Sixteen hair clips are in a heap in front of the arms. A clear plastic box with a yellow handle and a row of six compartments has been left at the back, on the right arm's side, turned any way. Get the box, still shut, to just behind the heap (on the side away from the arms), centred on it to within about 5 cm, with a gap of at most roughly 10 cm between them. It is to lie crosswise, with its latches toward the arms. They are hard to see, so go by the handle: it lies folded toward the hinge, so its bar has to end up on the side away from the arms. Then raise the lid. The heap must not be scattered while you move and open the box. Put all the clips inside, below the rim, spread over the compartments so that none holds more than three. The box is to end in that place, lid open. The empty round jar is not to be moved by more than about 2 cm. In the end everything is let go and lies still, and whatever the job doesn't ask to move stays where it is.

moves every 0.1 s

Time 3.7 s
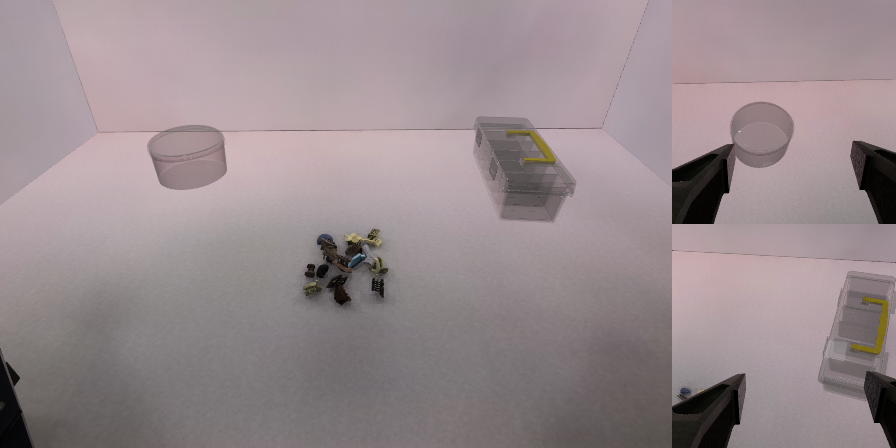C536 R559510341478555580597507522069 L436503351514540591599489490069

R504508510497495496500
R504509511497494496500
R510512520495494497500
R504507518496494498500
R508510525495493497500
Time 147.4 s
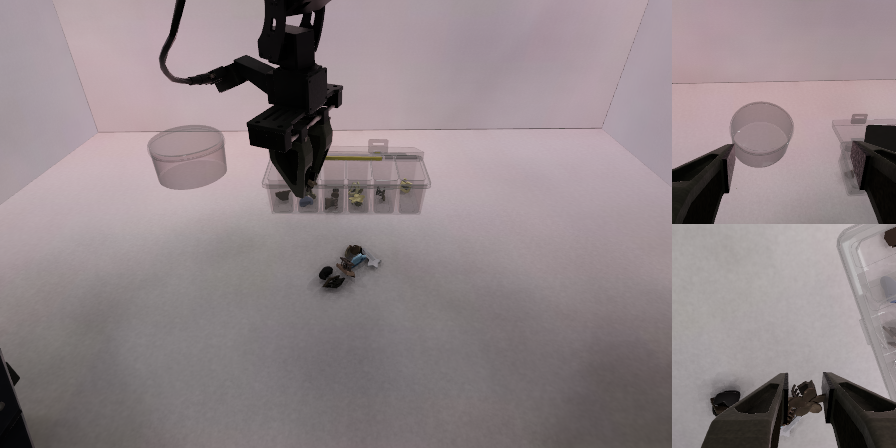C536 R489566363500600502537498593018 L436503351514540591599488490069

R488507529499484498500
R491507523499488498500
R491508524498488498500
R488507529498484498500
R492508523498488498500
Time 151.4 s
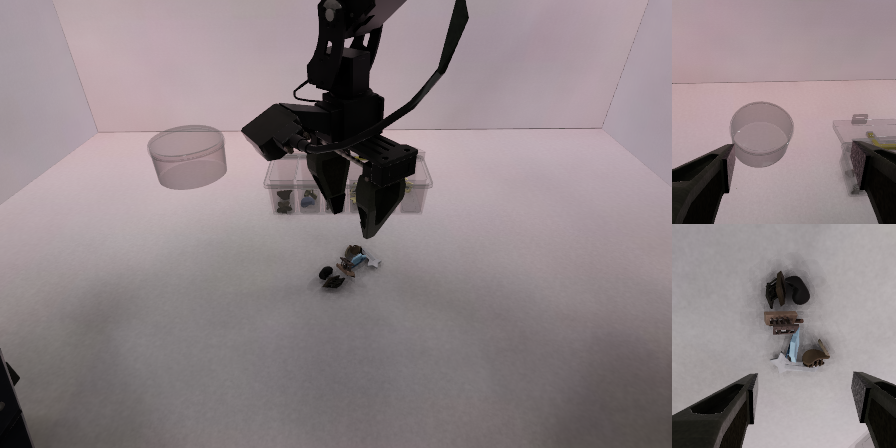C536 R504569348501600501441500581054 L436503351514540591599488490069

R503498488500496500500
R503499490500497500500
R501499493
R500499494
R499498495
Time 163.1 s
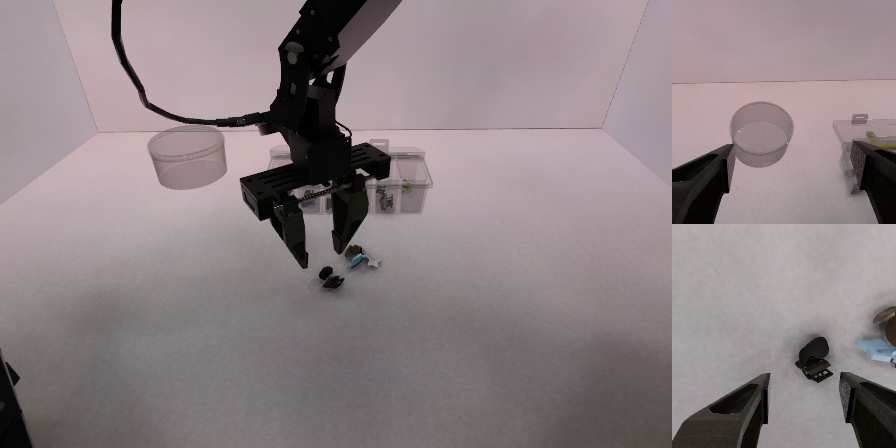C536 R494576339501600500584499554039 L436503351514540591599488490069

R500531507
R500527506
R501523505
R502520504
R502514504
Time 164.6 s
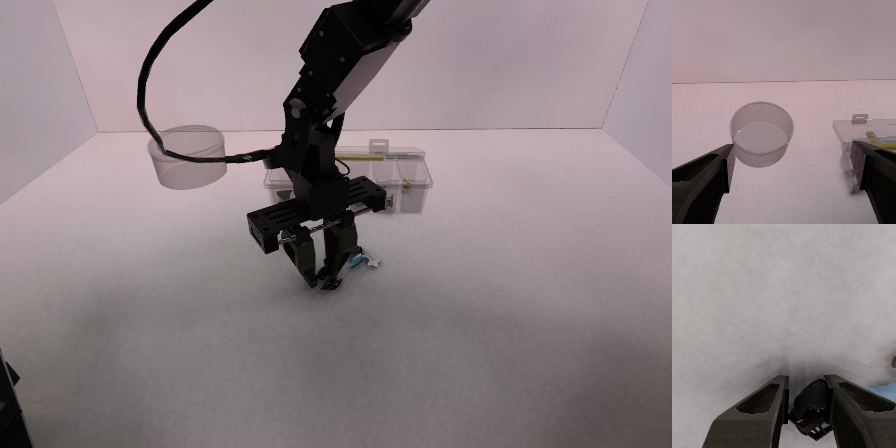C536 R494586341501600500584499554017 L436503351514540591599488490069

R500501499500500500494
R501484500500500500494
R500467499500500500504
R500452501
R497445502
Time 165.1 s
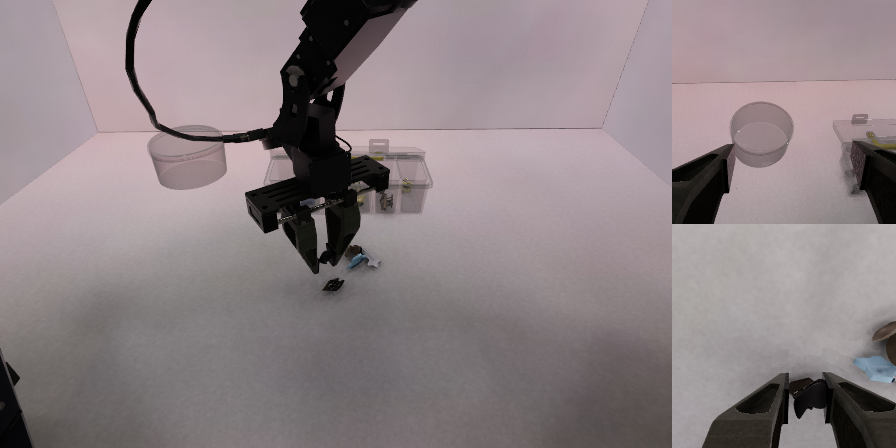C536 R495578340503600499584498553018 L436503351514540591599488490069

R498461501
R497477502
R496488502
R497490502
R497490502
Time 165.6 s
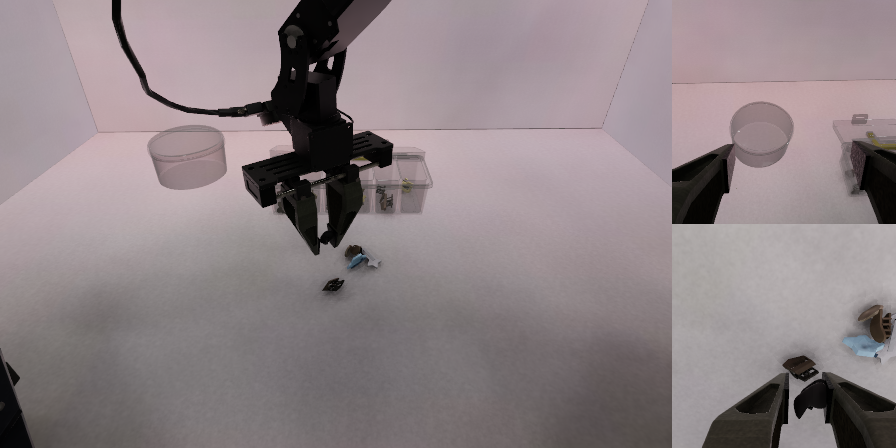C536 R495572340503600499585498553018 L436503351514540591599488490069

R496490502
R497493502
R498496501
R499498500
R499499500
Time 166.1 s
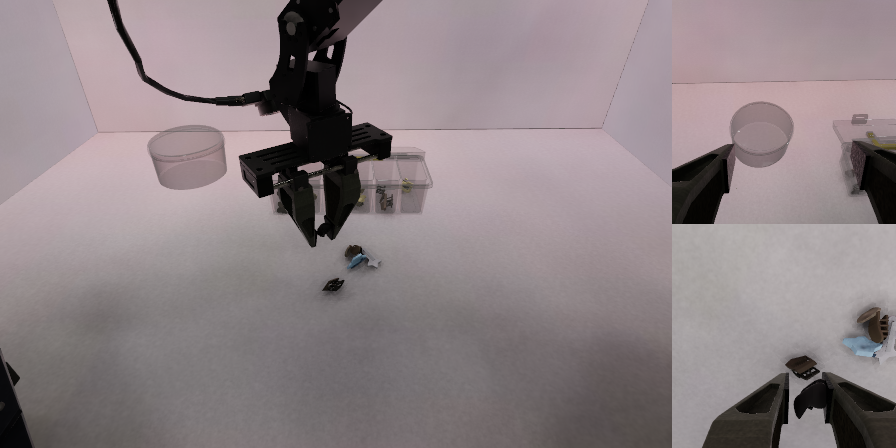C536 R494570341501600500585499553017 L436503351514540591599488490069

hold
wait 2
R509499510500492499500
R516499521500485500500
R523498530500482500500
R526498534500482500500
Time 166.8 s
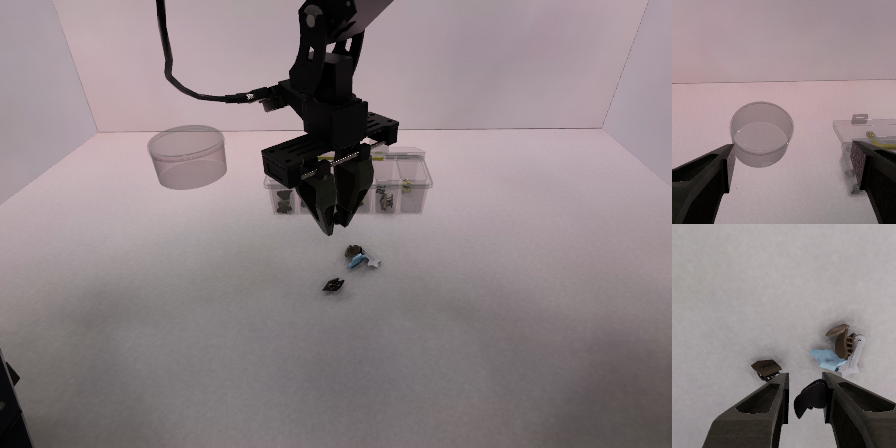C536 R500569347501600500572499569017 L436503351514540591599488490069

R525498533500481500500
R524498532500481500500
R524499531500481500500
R525500530499481500500
R526502530499482499500
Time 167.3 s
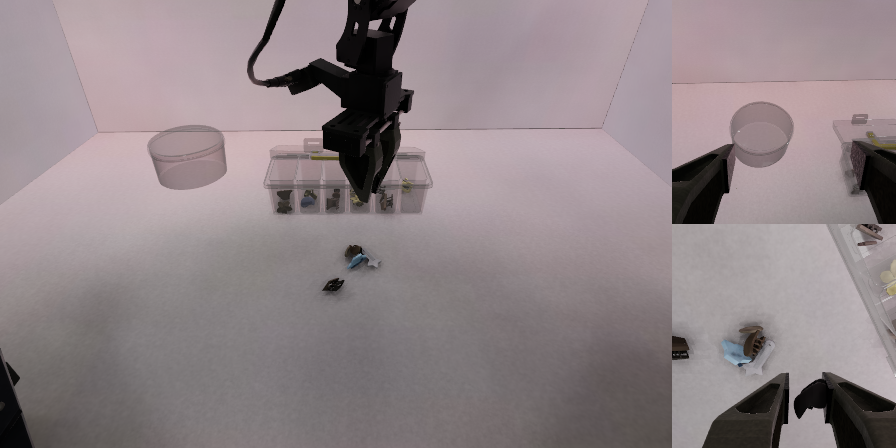C536 R510567361500600502545498589017 L436503351514540591599488490069

R526504530499482499500
R526506529498481499500
R526507529498481499500
R526507528498482499500
R526508527498482498500
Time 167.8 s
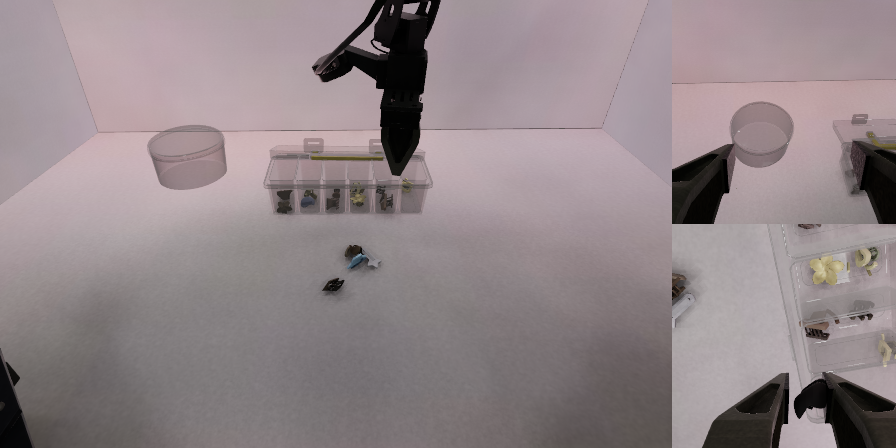C536 R521565375500600503514497599017 L436503351514540591599488490069

R521510523498485499500
R518514517498488499500
R510523508498494499500
R505531502
R502536499
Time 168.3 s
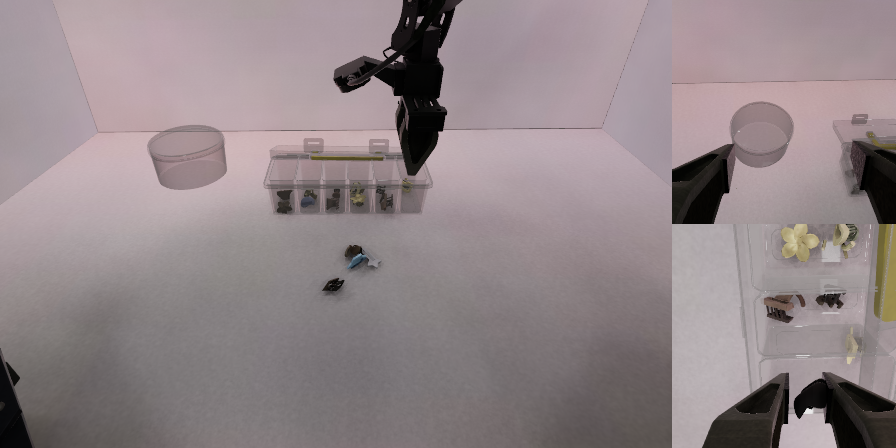C536 R526571382500600502501498600017 L436503351514540591599488490069

R503537499
R503528497498500499514
R504518496498500499505
R504512496
R504511495497501499500
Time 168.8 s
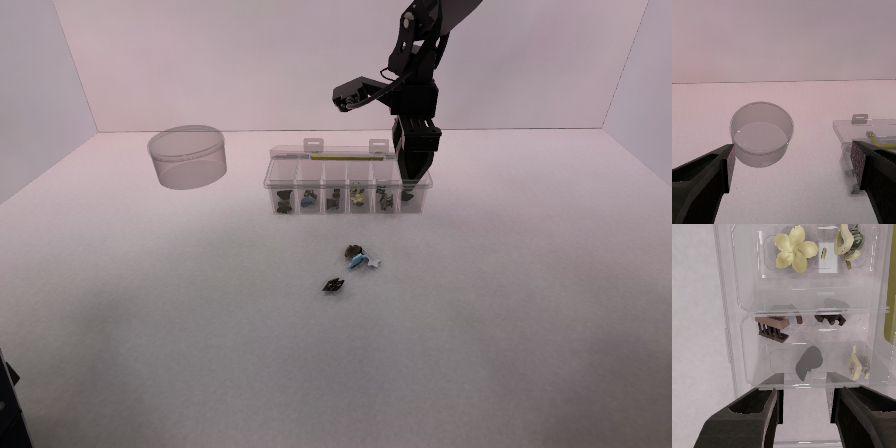C536 R526576382500600503500497600023 L436503351514540591599488490069

R505511495497501499500
R504511495497501499500
R503508496
R501483493
R498459490
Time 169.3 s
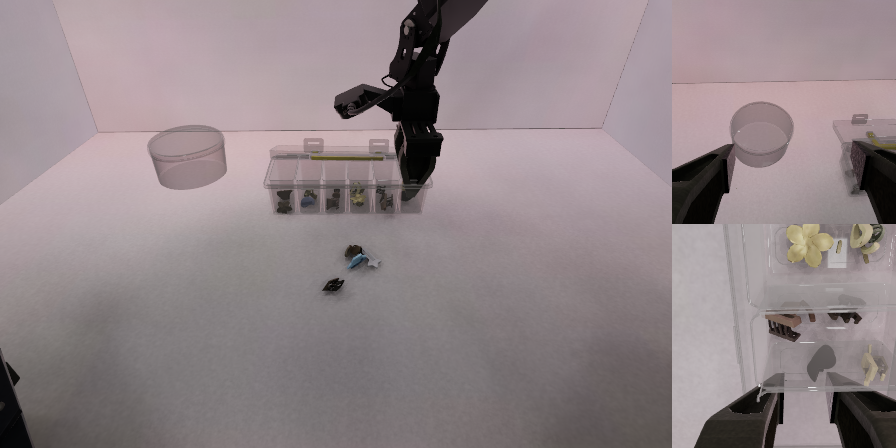C536 R527576380502600500501500600023 L436503351514540591599488490069

R490460481500498500504
R480473472502497501500
R474488464501495501500
R479491473502496501500
R481492475502497501506
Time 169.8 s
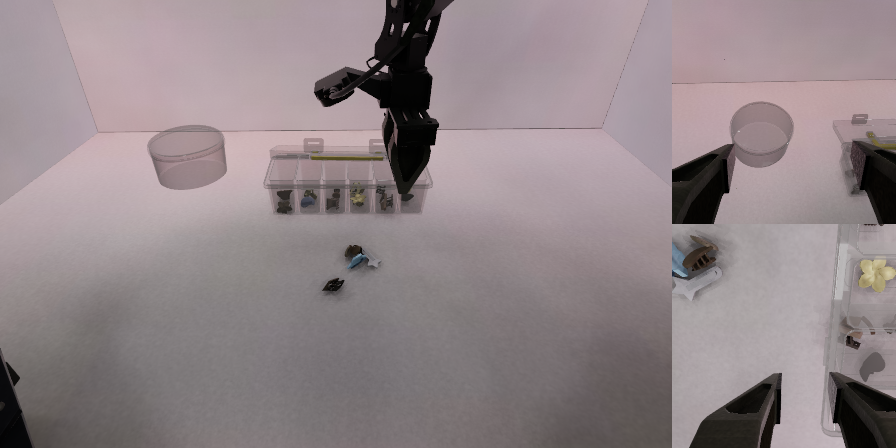C536 R521569369502600499496501600027 L436503351514540591599488490069

R481493472502498501505
R477494466502497501500
R481494473501496501500
R481493473501496501505
R481494470501497501505
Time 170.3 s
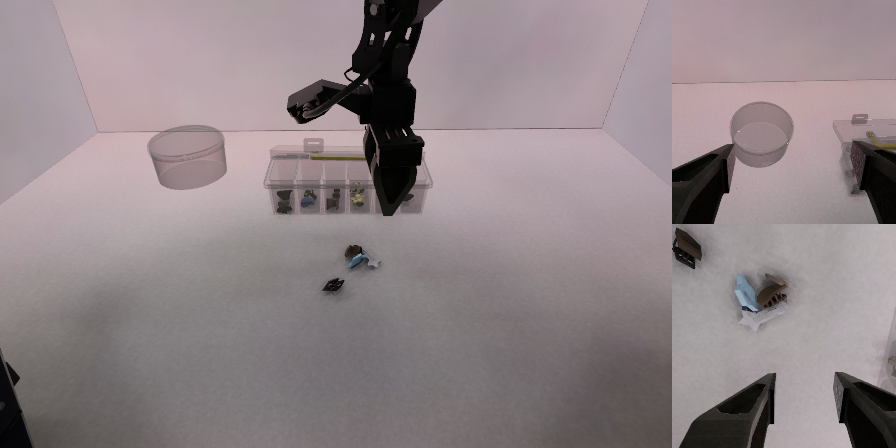C536 R514569357502600499492501600033 L436503351514540591599488490069

R477494467502497501500
R482494473502497501500
R485495476501497501505
R487495480501498501505
R488496481
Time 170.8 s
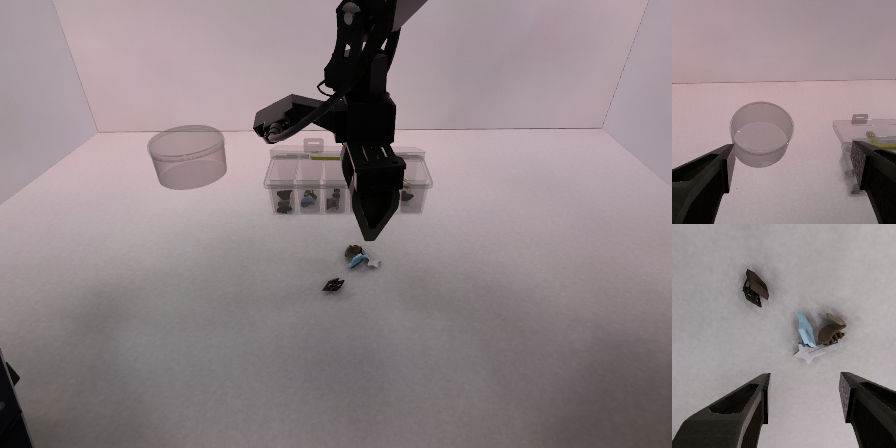C536 R507569346502600500488501599039 L436503351514540591599488490069

R488495484
R490495487501498501500
R492495490
R492495490
R493496490
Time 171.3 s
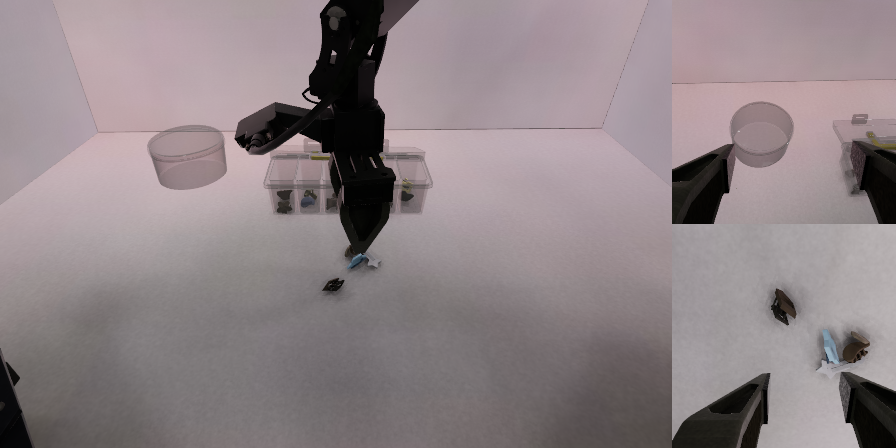C536 R504569341502600500486501599039 L436503351514540591599488490069

R492495490
R493495491
R494495493501499501500
R496495496
R496495497
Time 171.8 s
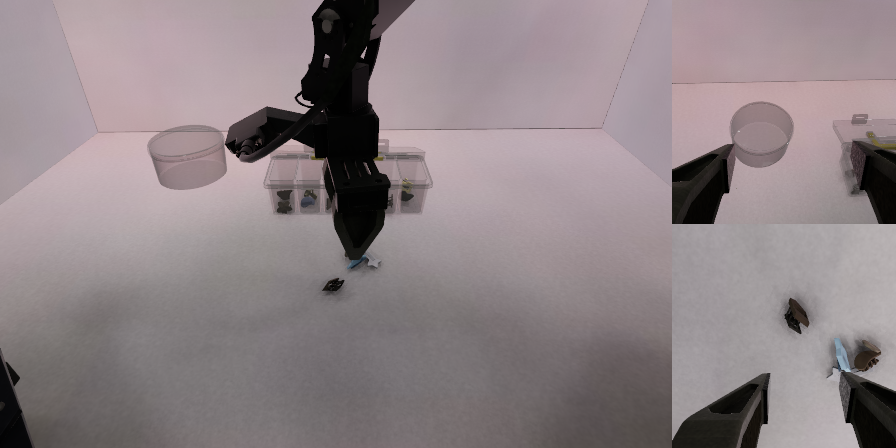C536 R503570339502600500486501599039 L436503351514540591599488490069

R497495498
R497495498
R497495498
R498497498
R498498500
hold
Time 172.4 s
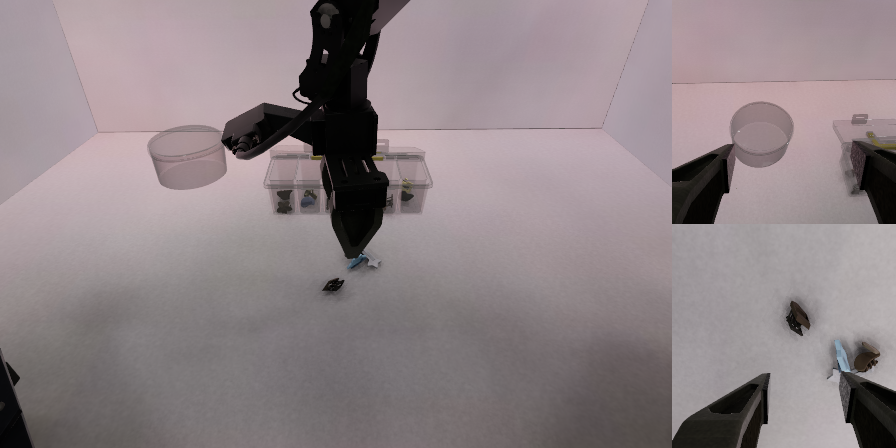C536 R502568338501600500486500599039 L436503351514540591599488490069

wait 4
R494514497500506500500
R486526495500513500500
R489525495500510499500
R491526497500505499500
R494530500500503499500
